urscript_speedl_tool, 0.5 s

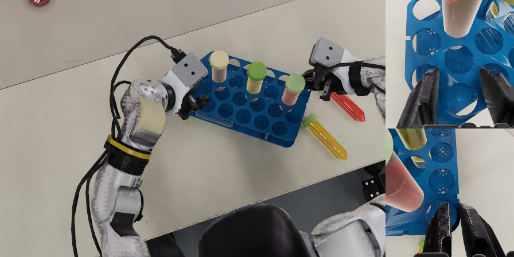R 217 855 305, -66 73 18, 36 10 93, 10. L 12 862 283, 56 76 34, 61 -10 -79, 40. Camera 963, 0 97 24, 100 0 0

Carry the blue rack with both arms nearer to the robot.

speedl(in_tool([-0.002, 0.001, 0.001, 0.00, 0.00, 0.00]), a=5) # right
rq_move(255) # right
speedl(in_tool([-0.001, -0.001, 0.001, 0.00, -0.01, -0.01]), a=5) # left
rq_move(255) # left
